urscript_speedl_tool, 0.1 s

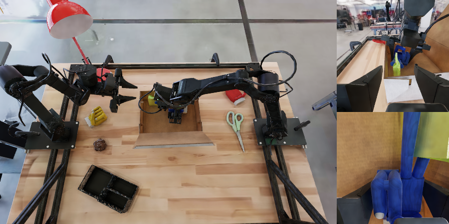R 35 807 382, -14 96 25, 9 -24 97, 60. L -139 716 407, 99 16 -3, -4 6 -100, 45. Camera 834, 1 92 40, 100 -1 0

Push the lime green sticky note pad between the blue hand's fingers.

speedl(in_tool([0.024, -0.002, 0.008, 0.00, 0.00, 0.00]), a=5) # right
rq_move(191) # right
speedl(in_tool([0.000, 0.000, 0.000, 0.00, 0.00, 0.00]), a=5) # left
rq_move(114) # left
